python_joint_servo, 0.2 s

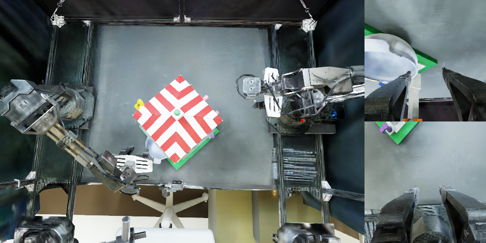R joints 5 -43 44 -3 69 7, -8 -260 210, 1 33 -95, 100 -1 1, 28. L joints -43 20 9 22 79 41, -178 149 90, 46 -6 -88, 7 100 -4, 45. Camera -218 -22 935, 18 1 -98, 3 -100 0
right.servo_j([0.081, -0.751, 0.761, -0.046, 1.209, 0.118])
right.gripper.move(0.028)
left.servo_j([-0.754, 0.352, 0.153, 0.389, 1.376, 0.718])
left.gripper.move(0.045)

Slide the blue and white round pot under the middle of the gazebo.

right.gripper.move(0.029)
left.servo_j([-0.695, 0.158, 0.324, 0.207, 1.163, 0.710])
left.gripper.move(0.046)
